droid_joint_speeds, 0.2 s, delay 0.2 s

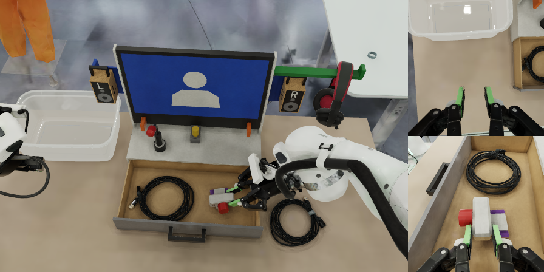R joints -31 18 45 -128 59 127 -128, 486 -121 58, -13 82 -56, 99 15 0, 29. L joints -48 -47 34 -143 36 123 -28, 452 367 262, 40 -3 -91, -4 -100 2, 31. Camera 24 -54 1009, 58 2 -82, 3 -100 0

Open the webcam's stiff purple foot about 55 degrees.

[-0.06, -0.16, 0.03, 0.02, 0.02, -0.16, 0.10, 1.00, -0.08, 0.00, -0.10, -0.09, -0.09, 0.20, -0.21, 0.54]
